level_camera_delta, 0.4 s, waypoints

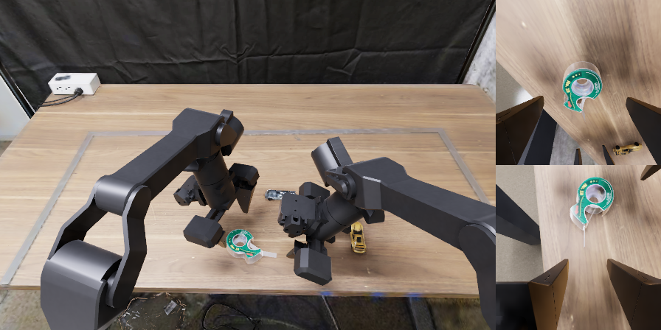R 80 558 324, -46 88 8, 16 -1 99, 41. L -35 552 364, 22 97 -10, 46 -2 89, 86. Camera 621, -1 72 70, 100 1 0

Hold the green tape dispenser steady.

R500500500500500500499 L509547490500501500500
